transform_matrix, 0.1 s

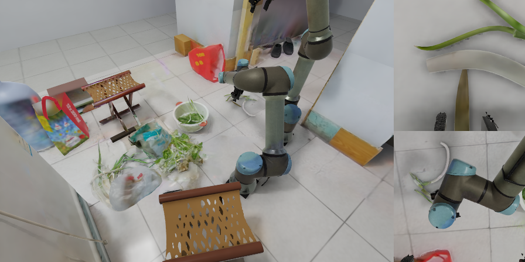R 360 -246 698, 20 -7 -98, 31 95 0, 87. L 426 -318 49, 0 0 -100, -13 -99 0, 32. Camera -152 790 1014, 45 -49 -74, -74 -67 0
right matrix: -0.930 0.308 0.201 0.360 0.301 0.951 -0.067 -0.246 -0.212 -0.002 -0.977 0.698; gripper: 0.087
left matrix: 0.991 -0.132 -0.004 0.426 -0.132 -0.991 0.004 -0.318 -0.005 -0.003 -1.000 0.049; gripper: 0.032

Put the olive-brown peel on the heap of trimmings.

right matrix: -0.930 0.308 0.201 0.360 0.300 0.951 -0.068 -0.245 -0.212 -0.003 -0.977 0.698
left matrix: 0.991 -0.131 -0.007 0.424 -0.131 -0.991 0.007 -0.318 -0.008 -0.006 -1.000 0.023
